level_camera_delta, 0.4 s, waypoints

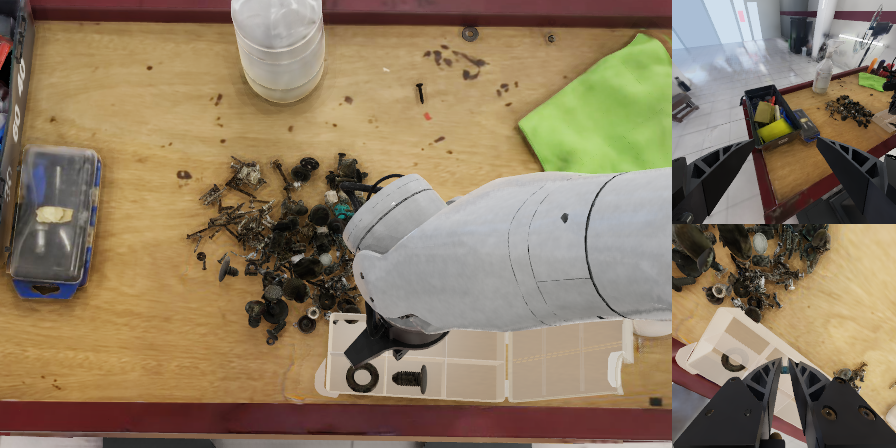R 81 886 124, 6 99 -9, 80 0 60, 9. L -436 685 104, 32 59 75, 91 2 -41, 90. Camera 918, 0 96 26, 100 0 0

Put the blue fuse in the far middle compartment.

R500509501500499500515
